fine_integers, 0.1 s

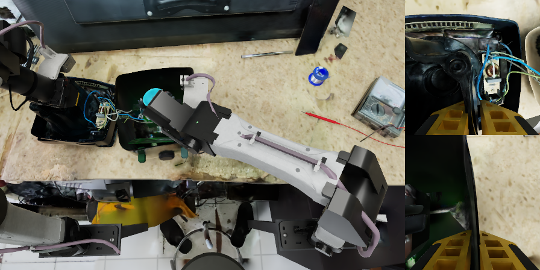R 316 3 134, 61 -5 -79, -5 -100 2, 4. L 355 331 135, 17 -22 -96, -23 -96 18, 8. Camera 56 1 735, 31 -2 -95, -2 -100 1
31593,338,13448,29361,-579,10044,403,35517,33095,13521,29075,-3079,2890,810

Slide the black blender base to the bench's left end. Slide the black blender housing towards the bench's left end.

29572,7836,13894,30662,-244,9935,0,35091,38392,13530,29599,-2954,3046,240
